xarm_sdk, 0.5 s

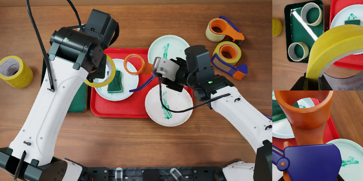R 354 -45 152, 47 57 -67, 88 -34 34, 39. L 305 197 291, 29 30 -91, 1 -95 -31, 12. Camera 27 36 890, 33 1 -94, 0 -100 -2
right.set_servo_cartesian([354.4, -45.2, 152.2, 153.3, -41.4, 87.5])
right.set_gripper_position(359)
left.set_servo_cartesian([304.8, 197.2, 290.8, -160.9, -16.3, -5.1])
left.set_gripper_position(106)

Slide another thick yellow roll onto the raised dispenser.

right.set_servo_cartesian([354.4, -45.2, 152.3, 153.2, -41.4, 87.6])
right.set_gripper_position(0)
left.set_servo_cartesian([322.7, 129.6, 293.7, -156.6, -21.2, -8.3])
left.set_gripper_position(0)
